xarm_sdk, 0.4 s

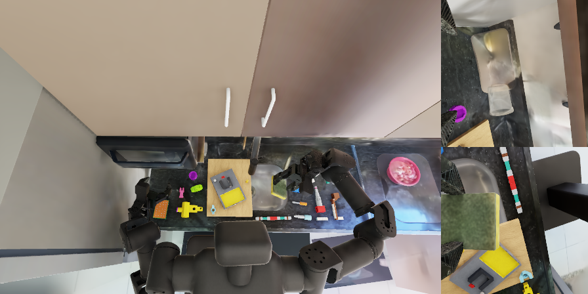R 342 -238 215, -21 39 -90, 31 90 31, 60. L 380 338 226, 80 -19 -56, -25 -97 -2, 95. Camera 77 58 1347, 39 -1 -92, 0 -100 1
right.set_servo_cartesian([341.9, -238.5, 215.2, 160.6, -18.2, 167.3])
right.set_gripper_position(535)
left.set_servo_cartesian([379.9, 337.7, 226.0, -178.1, -55.7, -15.8])
left.set_gripper_position(850)

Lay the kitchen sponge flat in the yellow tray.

right.set_servo_cartesian([285.7, -169.1, 237.4, 161.6, -18.5, 149.8])
right.set_gripper_position(159)
